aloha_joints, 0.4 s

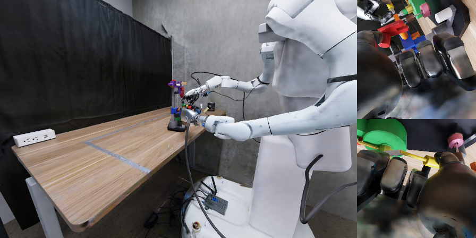R joints -59 -48 -22 -130 -33 -21 31, 477 -52 138, 5 46 -89, -99 -7 -10, 13, tips -19 -149 241, -19 -173 242, -5 -143 145, 21 -137 143, 37 -147 131. L joints 98 7 -1 -112 1 -23 -12, 371 101 161, 36 -93 9, 89 31 -34, 13, tips -39 156 227, -40 181 227, -20 155 132, 0 156 130, 15 166 116. Camera 20 779 294, 52 -82 -26, -84 -54 0
[1.719, 0.118, -0.013, -1.957, 0.009, -0.409, -0.213, 0.13, -0.039, 0.156, 0.227, -0.040, 0.181, 0.227, -0.020, 0.155, 0.132, 0.000, 0.156, 0.130, 0.015, 0.166, 0.116, -1.024, -0.839, -0.390, -2.277, -0.572, -0.367, 0.538, 0.14, -0.019, -0.149, 0.241, -0.019, -0.173, 0.242, -0.005, -0.143, 0.145, 0.021, -0.137, 0.143, 0.037, -0.147, 0.131]

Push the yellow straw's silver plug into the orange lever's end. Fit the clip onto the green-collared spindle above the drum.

[1.689, 0.132, 0.009, -1.873, -0.049, -0.508, -0.268, 0.00, -0.039, 0.156, 0.227, -0.040, 0.180, 0.226, -0.020, 0.155, 0.132, 0.000, 0.156, 0.130, 0.015, 0.166, 0.116, -1.024, -0.839, -0.390, -2.277, -0.573, -0.367, 0.538, 0.00, -0.019, -0.149, 0.241, -0.019, -0.172, 0.241, -0.005, -0.142, 0.145, 0.021, -0.138, 0.143, 0.037, -0.147, 0.131]
